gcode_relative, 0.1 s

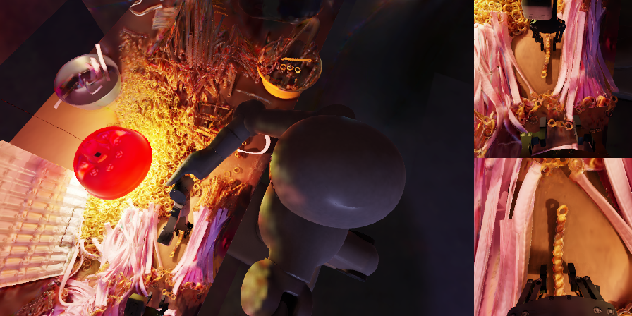R 342 224 18, -10 56 -82, 98 19 1, 27. L 277 417 183, 14 -56 -82, -97 -25 0, 35. Camera 123 155 1014, 15 -31 -94, -90 -44 0

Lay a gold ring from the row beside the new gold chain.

T1 G91 G1 X-0.6 Y-0.9 Z5.8 A0.0 B0.0 C0.0 S27.8
